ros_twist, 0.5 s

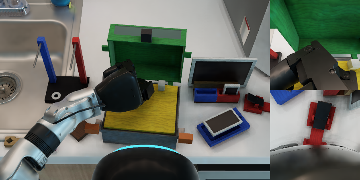R 392 -308 11, 0 14 -99, 100 -1 0, 56, tips -43 48 122, -43 112 117, -61 44 48. L 408 42 77, 73 -5 -69, -8 -100 -1, 24, tips 38 72 122, 40 101 116, 60 45 48. Camera -114 -2 757, 59 3 -81, 4 -100 -2

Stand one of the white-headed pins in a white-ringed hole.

right_twist: {linear: {x: -0.005, y: -0.001, z: 0.054}, angular: {x: 0.01, y: 0.00, z: 0.02}}
right_gripper: {position: 0.062}
right_thumb: {thumb_x: 0.000, thumb_y: 0.000, thumb_z: 0.000}
right_index: {index_x: 0.000, index_y: 0.000, index_z: 0.000}
right_middle: {middle_x: 0.000, middle_y: 0.000, middle_z: 0.000}
left_twist: {linear: {x: 0.000, y: 0.000, z: 0.020}, angular: {x: 0.00, y: 0.00, z: 0.00}}
left_gripper: {position: 0.000}
left_thumb: {thumb_x: -0.003, thumb_y: 0.012, thumb_z: -0.003}
left_index: {index_x: -0.003, index_y: -0.009, index_z: -0.003}
left_middle: {middle_x: 0.000, middle_y: 0.000, middle_z: 0.000}
